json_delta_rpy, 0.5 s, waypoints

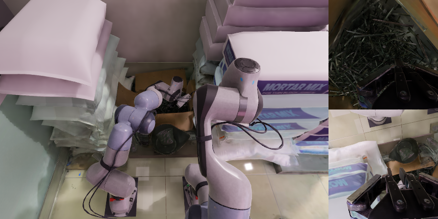R 203 -242 721, 9 -1 -100, 17 99 0, 24. L 624 -114 181, 1 3 -100, -74 68 1, 2. Camera -176 0 1379, 54 -3 -84, -2 -100 2

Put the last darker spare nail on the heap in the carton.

{"right": {"grip": 0.28}, "left": {"position": {"x": 11.1, "y": 5.5, "z": 4.8}, "rotation": {"roll": 1.1, "pitch": -1.1, "yaw": -0.6}, "grip": 0.00}}
